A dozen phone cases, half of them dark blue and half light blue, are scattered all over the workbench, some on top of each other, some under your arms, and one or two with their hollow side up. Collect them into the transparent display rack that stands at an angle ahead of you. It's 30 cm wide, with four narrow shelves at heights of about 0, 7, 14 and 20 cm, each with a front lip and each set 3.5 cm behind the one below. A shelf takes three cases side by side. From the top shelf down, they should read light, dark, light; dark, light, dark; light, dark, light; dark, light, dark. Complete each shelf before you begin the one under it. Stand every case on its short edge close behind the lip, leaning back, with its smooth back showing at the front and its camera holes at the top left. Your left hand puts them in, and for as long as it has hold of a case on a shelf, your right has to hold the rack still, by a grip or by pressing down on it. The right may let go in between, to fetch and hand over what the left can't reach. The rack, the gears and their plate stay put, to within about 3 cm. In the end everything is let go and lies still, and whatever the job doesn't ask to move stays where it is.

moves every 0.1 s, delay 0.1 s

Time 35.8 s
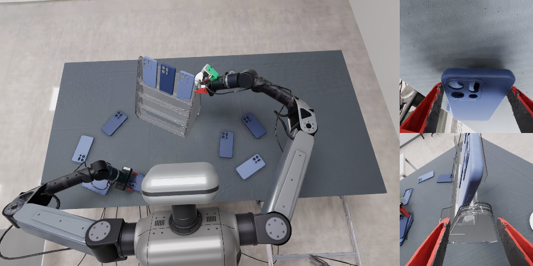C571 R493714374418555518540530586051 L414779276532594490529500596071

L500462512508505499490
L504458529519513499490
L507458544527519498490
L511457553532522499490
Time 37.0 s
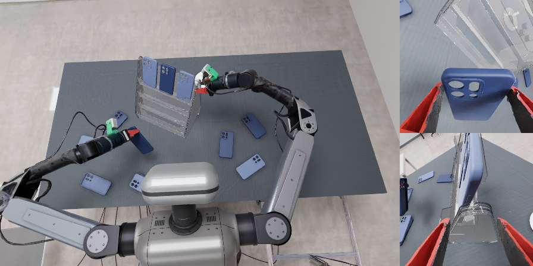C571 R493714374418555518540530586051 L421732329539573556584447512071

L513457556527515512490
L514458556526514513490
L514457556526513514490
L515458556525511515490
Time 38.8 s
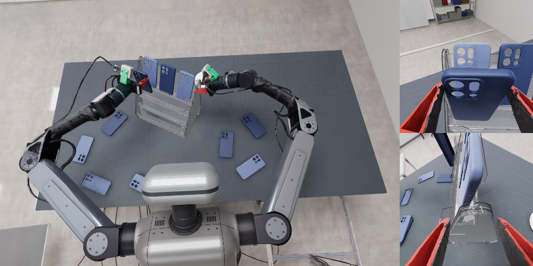C571 R493714374418555518540530586051 L434703384540539583590500457071

L500523502497500502490
L501531502495500502490
L502536501494500503490
L502533501494500503490
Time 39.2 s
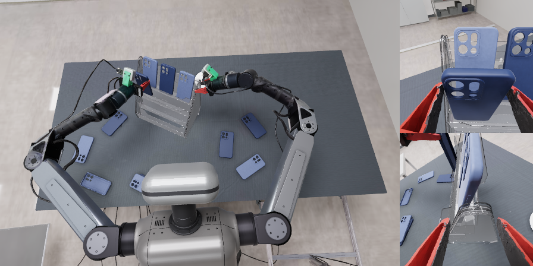C571 R493714374418555518540530586051 L433712385539544581590500457071

L502524500495500502490
L501517500496500501490
L501510500
L500505500
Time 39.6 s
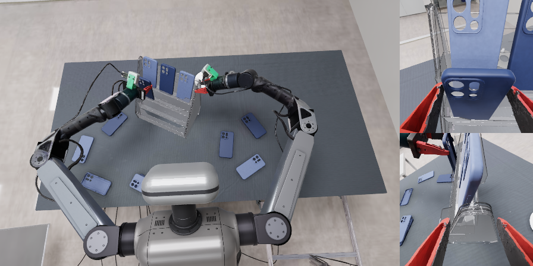C571 R493714374418555518540530586051 L434720385538549578590500457071

L500502500
hold
hold
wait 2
L501501500500500500514
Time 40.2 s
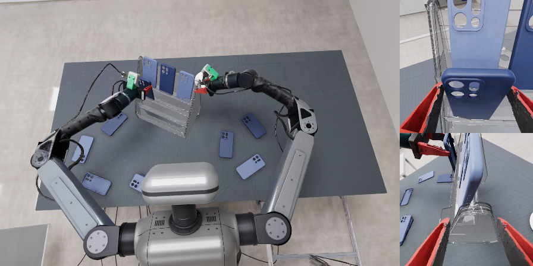C571 R493714374418555518540530586051 L434721385538550578590500457071

L501501500500500500509
L500500500500500500505
hold
hold
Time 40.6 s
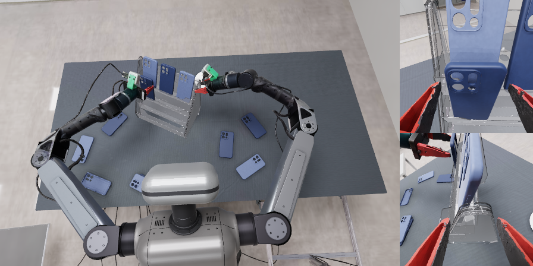C571 R493714374418555518540530586051 L434721385538550578590500457080

hold
L496495494
L492489488
L488491473496498497519
L484494462492495494519
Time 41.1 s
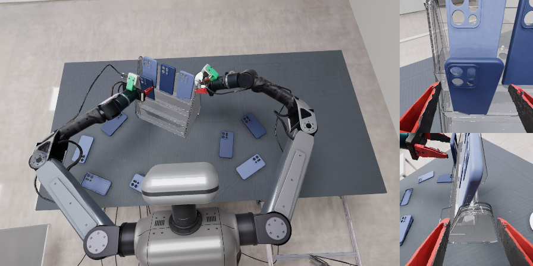C571 R493714374418555518540530586051 L433720381538551577590498457083

L484511448484492489511
L486523440478489486500
L487528437476487486500
L488529436475487487500
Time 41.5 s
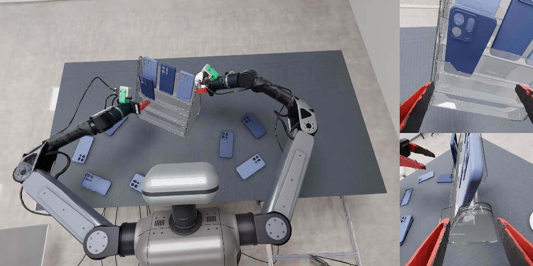C571 R493714374418555518540530586051 L429726358538563567592469477097

L488528436474486488500
L487527437474484489500
L487528437473483491500
L488528436473483492500
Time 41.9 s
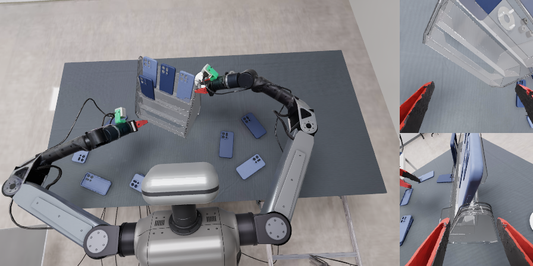C571 R493714374418555518540530586051 L425738333538579549586450513097

L489527436473482494500
L488528436472481495500
L489527436471480497500
L489527436470480499500
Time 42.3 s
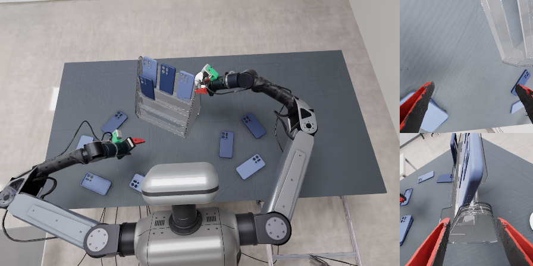C571 R493714374418555518540530586051 L423748310536589528573454551097

L490527436469480501500
L490528435468479502500
L492526446473483503500
L493524457478487503500
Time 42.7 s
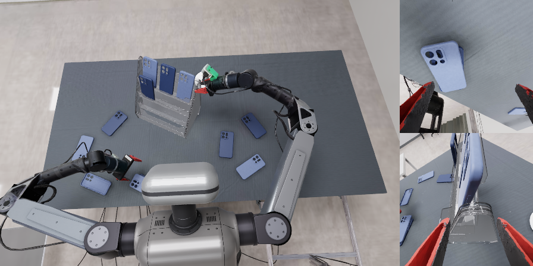C571 R493714374418555518540530586051 L420759286532595498552484584097

L497520476487493502500
L499518490495498501500
L499511498
L500506499
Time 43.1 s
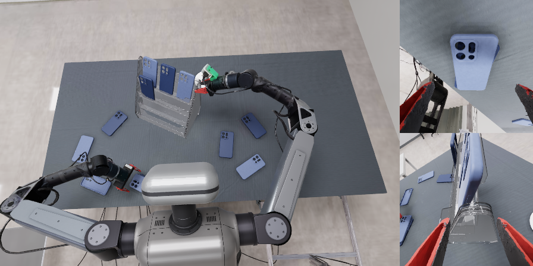C571 R493714374418555518540530586051 L418766276531594485544500590097

L501502500
hold
hold
hold
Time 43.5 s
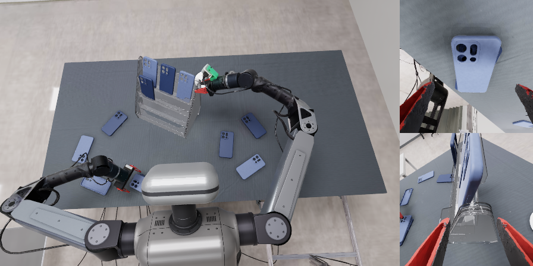C571 R493714374418555518540531586051 L418767276531594485544500590097

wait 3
L500507501
L499514502
L498524502
L497530502
L498527500
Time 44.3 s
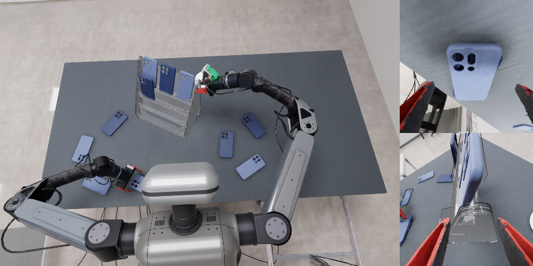C571 R493714374418555518540531586051 L418774277531594486544499590097

L499521500
L500514500
L500509500
L500504500
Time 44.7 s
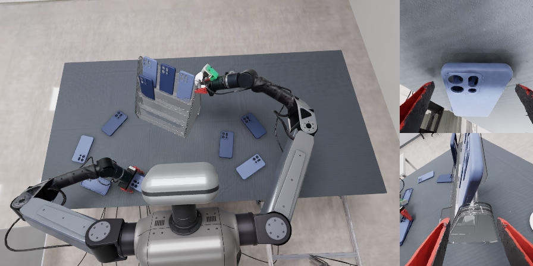C571 R493714374418555518540531586051 L418781276531594485544500590097

L499502501
L499501501500499500460
L499500501500499500460
L499500501500500501474
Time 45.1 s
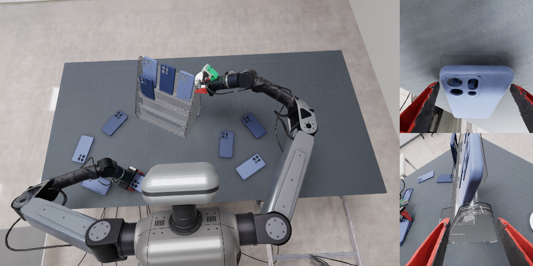C571 R493714374418555518540531586051 L418782276531594485544500590078

L498500501500500501487
L499500500500500500487
L499500500500500500487
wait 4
L499491500
L499482499499499501490
L501470505504503500490
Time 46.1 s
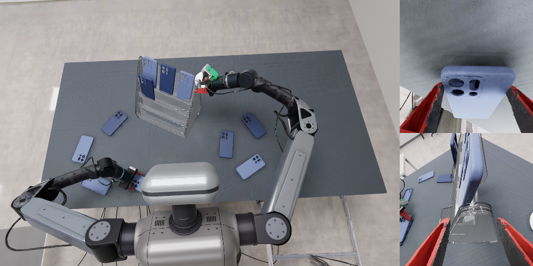C571 R493714374418555518540531586051 L417780277531594484543501590071

L505461510508507498490
L513458527519515497490
L520459541528522497490
L523458549532524498490
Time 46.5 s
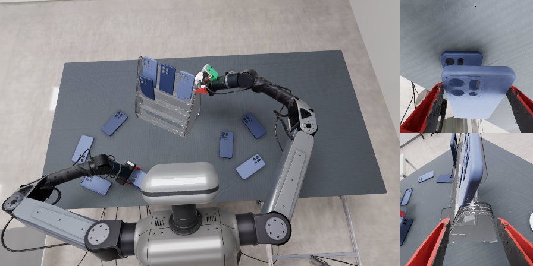C571 R493714374418555518540531586051 L419767285530595498555485582071

L526458550533525499490
L526458551533525501490
L527458550532524502490
L526458551531522503490
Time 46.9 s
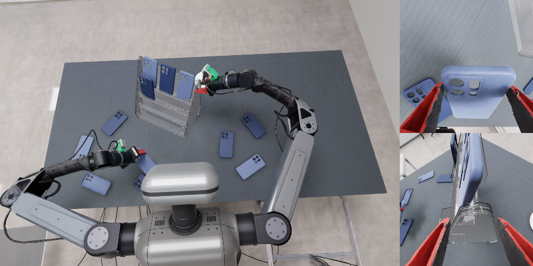C571 R493714374418555518540531586051 L426751306532590530579457544071

L525459551530520504490
L525459552529518506490
L525459552529517508490
L527458551528516509490
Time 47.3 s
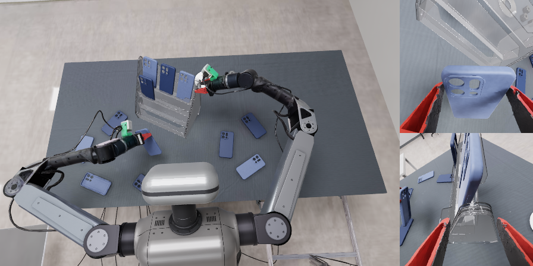C571 R493714374418555518540531586051 L435735327537574556590456500071

L527459551527515509490
L527458551527514510490
L526459551527512511490
L527463549524510510490
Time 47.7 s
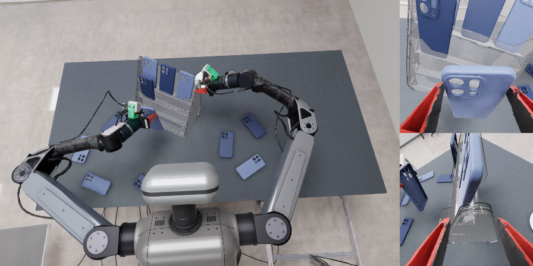C571 R493714374418555518540531586051 L443717352539553576592481465071

L528468548521508510490
L526482542513505506490
L525494536505503502490
L518504523
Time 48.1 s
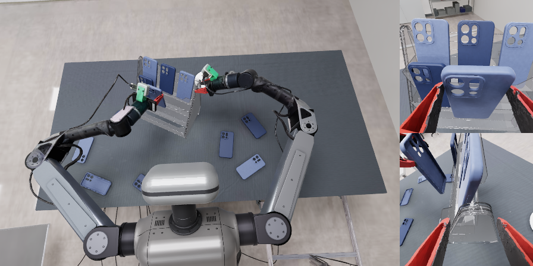C571 R493714374418555518540531586051 L451709370540541582590498457071

L512508512
L507506503
L503504501
L503501500
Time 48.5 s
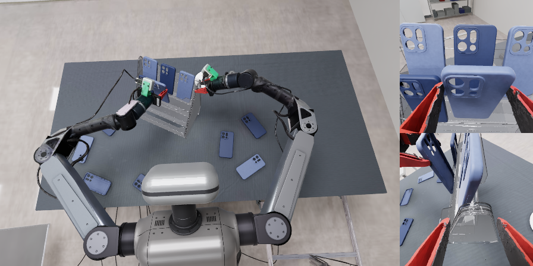C571 R493714374418555518540531586051 L453711373540541582590498457071

L503500500
L502499499
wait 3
L502505500
L503510502499500501490
L504521503494500504490
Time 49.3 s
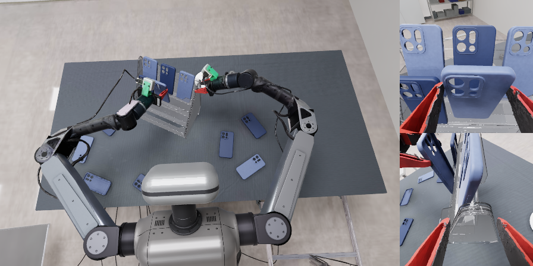C571 R493714374418555518540531586051 L454711374540541582590499456071

L503528505491500506490
L503523504492499504490
L502518502494499502490
L502510501496500501490
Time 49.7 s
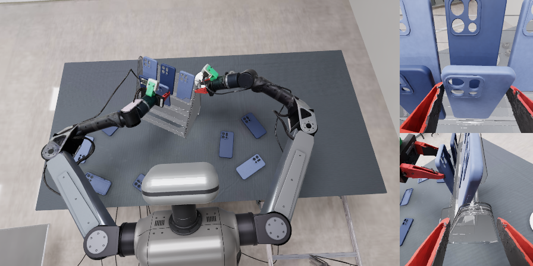C571 R493714374418555518540531586051 L455720375538551577590500456071

L500505501
hold
hold
hold
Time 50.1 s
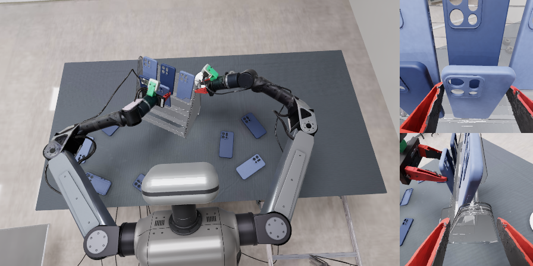C571 R493714374418555518540531586051 L455722375538553576590499456071

hold
L500501500500500500514
L500500500500500500509
L500500500500500500505
hold
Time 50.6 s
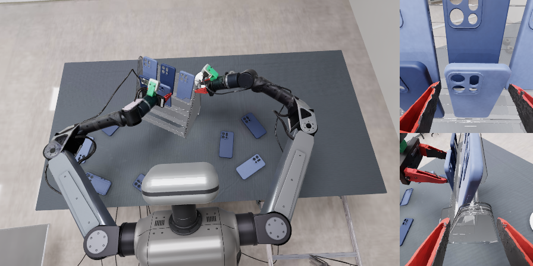C571 R493714374418555518540531586051 L455722375538553576590499456080

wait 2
L496494494
L492489489
L487492474496498498519
L480495464493496495519
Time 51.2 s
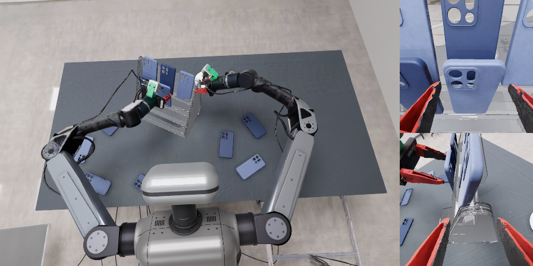C571 R493714374418555518540531586051 L454721372538554575590498456083

L477513451485493492511
L474526445478490490500
L474531442475488490500
L474532441475487491500
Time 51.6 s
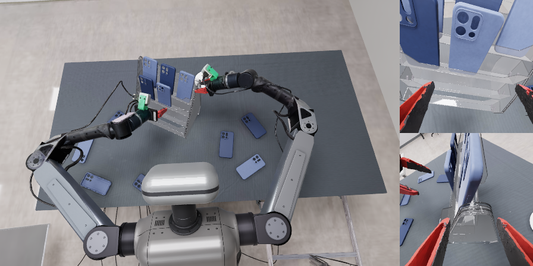C571 R493714374418555518540531586051 L448726353538565566592477469097

L475531441475486492500
L475530441475485493500
L475530442474484495500
L475531441473483496500
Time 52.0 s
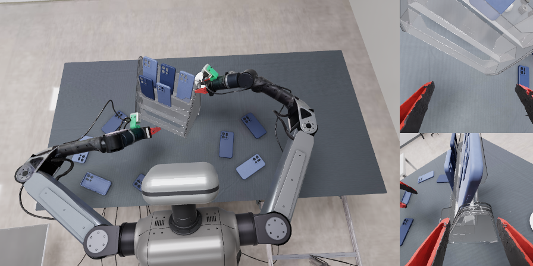C571 R493714374418555518540531586051 L440739329536581546591459501097

L476531441472482497500
L476531440472481498500
L476530441471479499500
L476530440470478501500
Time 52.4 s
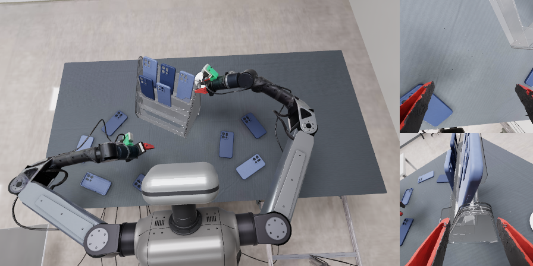C571 R493714374418555518540531586051 L432751305532592520583462542097

L477530442469477503500
L478530442469477504500
L483527456476482504500
L486525469482487504500
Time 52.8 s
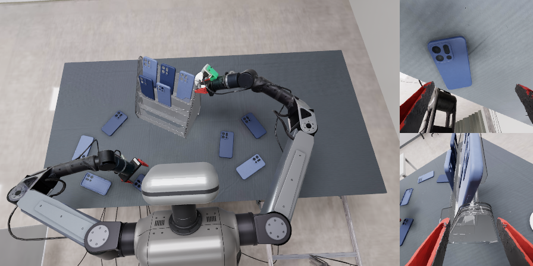C571 R493714374418555518540531586051 L424764280529595486562492578097

L493520485491494502500
L497517494497498501500
L499509499
L500503499
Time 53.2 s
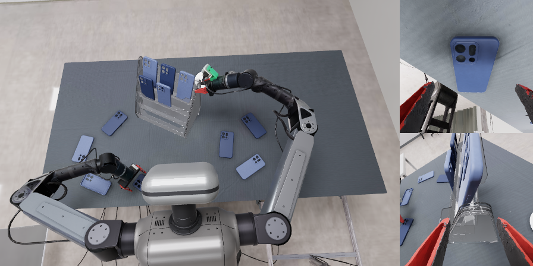C571 R493714374418555518540531586051 L422770276528594480558500582097

hold
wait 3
L500507501
L500513501
L499523501
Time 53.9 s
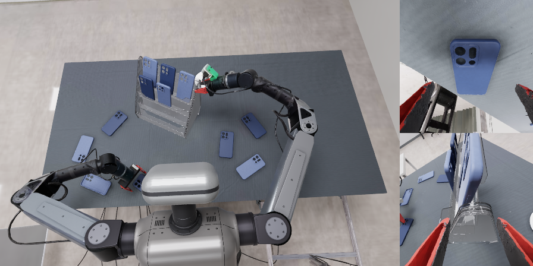C571 R493714374418555518540531586051 L422772276528594480557500582097

L500530501
L500527500
L501521499
L500513500
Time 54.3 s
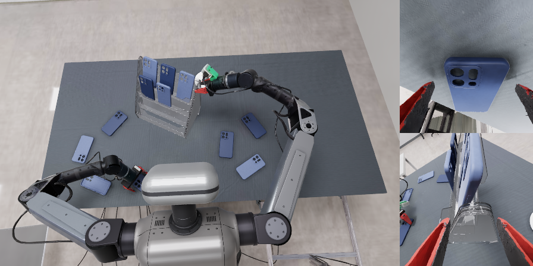C571 R493714374418555518540531586051 L422782276528594480557500582097

L500509500
L500504501
hold
L500500500500499500460
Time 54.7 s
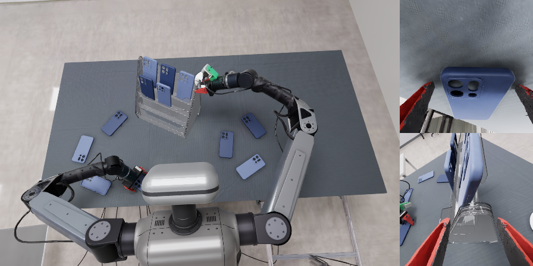C571 R493714374418555518540531586051 L421785276528594480557500582097

L500500500500499500460
L500500500500500500474
L500500500500500500487
L500500500500500500487
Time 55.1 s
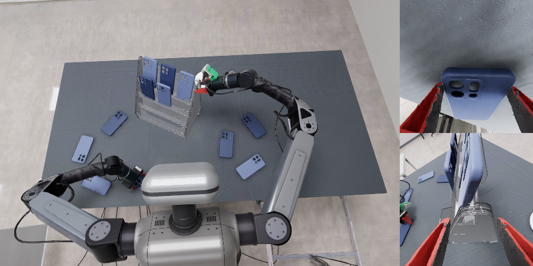C571 R493714374418555518540531586051 L422785276528594480557500582071

L500500500500500500487
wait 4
L499491500
L498482499
L501469505503502500490
L505460509507505499490
L516456524518516497490
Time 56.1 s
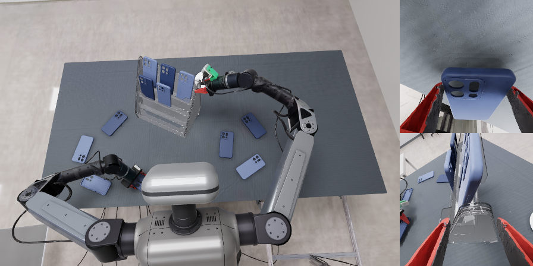C571 R493714374418555518540531586051 L422778278528594482558498581071

L524455535527524497490
L530454543531526497490
L534453544532527498490
L534453544532525500490
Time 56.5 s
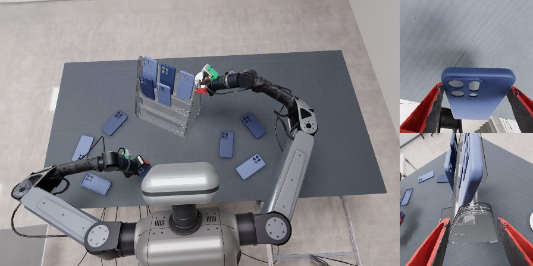C571 R493714374418555518540531586051 L430760293529595509579471554071

L535453543531524501490
L535453543530522502490
L535453543530520502490
L534453544529518504490
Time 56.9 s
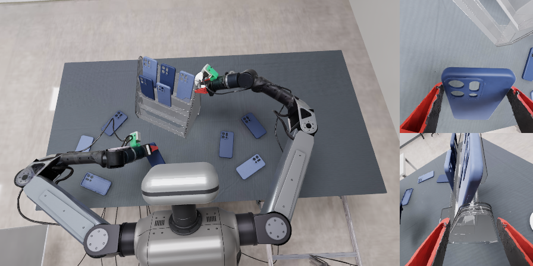C571 R493714374418555518540531586051 L442742312533586540591460511071

L533454544528516504490
L534453544527514505490
L534454544526512505490
L536453544526510506490
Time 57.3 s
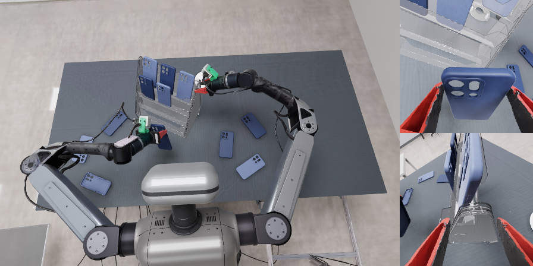C571 R493714374418555518540531586051 L454724330538568562593470476071

L535453544525508506490
L535455543524507506490
L534458543522506506490
L531473540514503504490
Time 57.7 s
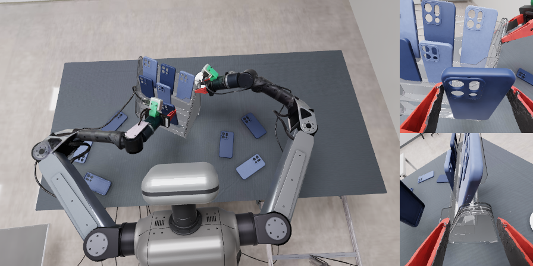C571 R493714374418555518540531586051 L465706349539548578591491460071

L528485538508502502490
L520499527504501501490
L513506518
L508508508
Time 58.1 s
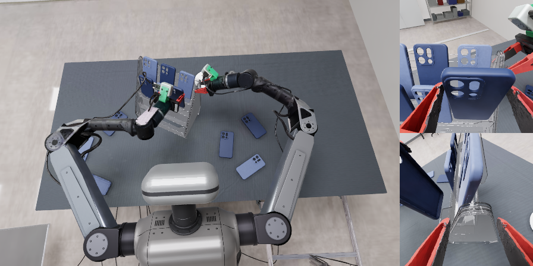C571 R493714374418555518540531586051 L474701363539540583590499457071

L504505503
L502501500
hold
hold
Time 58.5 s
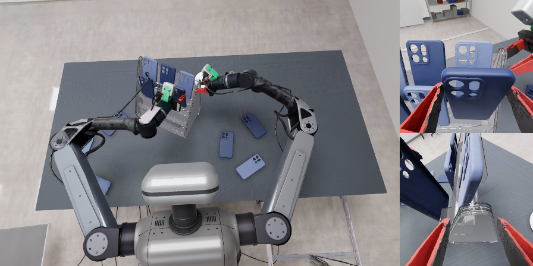C571 R493714374418555518540531586051 L475703364540540582590499457071

hold
L501505501
L502510502499501501490
L502522503497501502490
L502530503495500502490
L501535501494500502490
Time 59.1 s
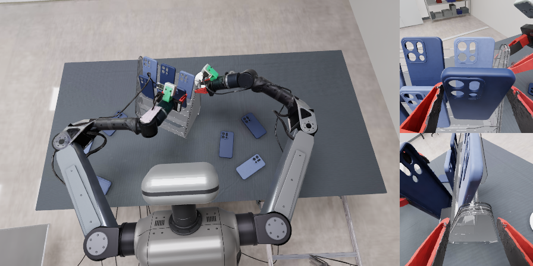C571 R493714374418555518540531586051 L475708365539542582590500456071

L501533499493500502490
L501525499495500502490
L501517500497500501490
L501509500
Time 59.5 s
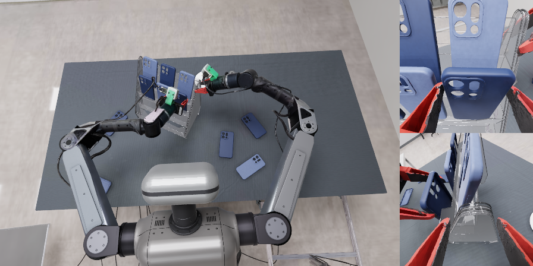C571 R493714374418555518540531586051 L476719365538549578590499456071

L500504501
hold
hold
hold
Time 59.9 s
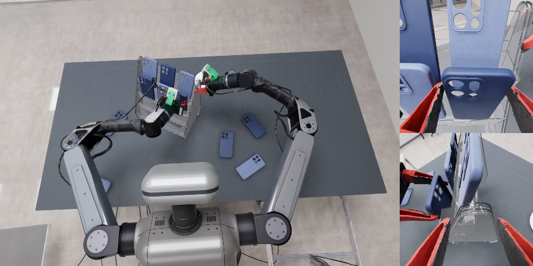C571 R493714374418555518540531586051 L476721365538550578590499456071

hold
L501501499499500501514
L500500500499500501508
L500500500500500500505
hold
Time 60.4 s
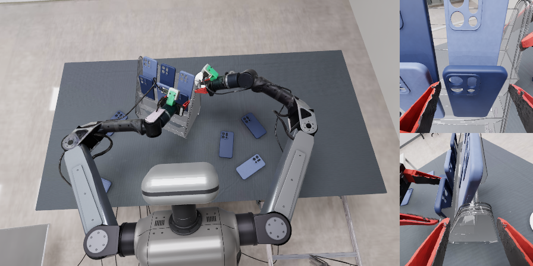C571 R493714374418555518540531586051 L476721365539550577590499456080

hold
hold
L495495494
L491490489500499500500
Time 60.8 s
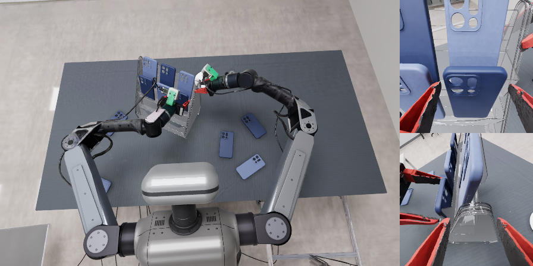C571 R493714374418555518540531586051 L476721365538550578590499456079

L478493486499499505519
L468497487498501510519
L451513497495501516511
L440524507492501521500
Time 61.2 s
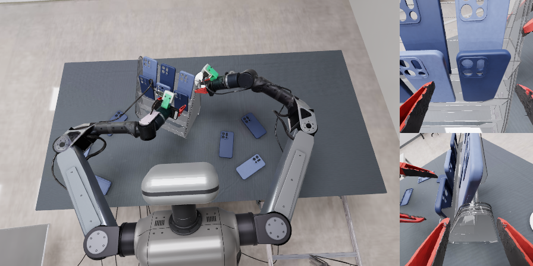C571 R493714374418555518540531586051 L468721360534556575589507454097

L435532511489501521500
L435535511487501519500
L435535510485501516500
L436534510484501514500
